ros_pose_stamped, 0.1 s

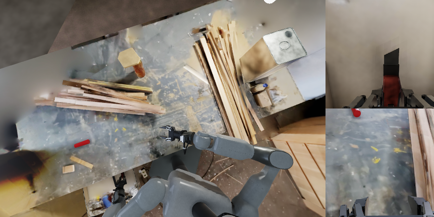R 277 282 236, -11 76 -64, 93 31 21, 58. L -208 497 -146, 33 26 -91, -63 78 -1, 26. Camera 278 267 1185, 17 6 -98, 31 -95 0
right_pose: {position: {x: 0.2770, y: 0.2824, z: 0.2358}, orientation: {x: -0.490, y: -0.761, z: -0.319, w: 0.281}}
right_gripper: {position: 0.0579}
left_pose: {position: {x: -0.2082, y: 0.4974, z: -0.1457}, orientation: {x: -0.326, y: 0.920, z: 0.070, w: 0.206}}
left_gripper: {position: 0.0260}

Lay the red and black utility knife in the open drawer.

right_gripper: {position: 0.0583}
left_pose: {position: {x: -0.2091, y: 0.4973, z: -0.1475}, orientation: {x: -0.325, y: 0.921, z: 0.070, w: 0.204}}
left_gripper: {position: 0.0000}
